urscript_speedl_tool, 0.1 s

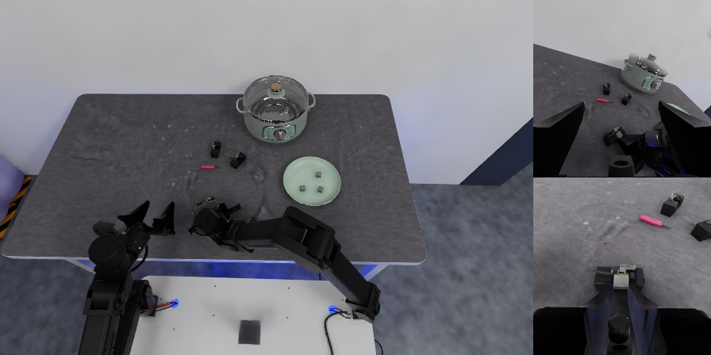R -193 896 422, -40 55 73, 88 -1 48, 16. L -291 720 346, 31 13 94, 89 -39 -24, 88. Camera 926, 0 86 52, 100 1 0

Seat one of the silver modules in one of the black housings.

speedl(in_tool([0.000, 0.000, 0.000, 0.00, 0.00, 0.00]), a=5) # right
rq_move(250) # right
speedl(in_tool([0.000, 0.000, 0.000, 0.00, 0.00, 0.00]), a=5) # left
rq_move(0) # left
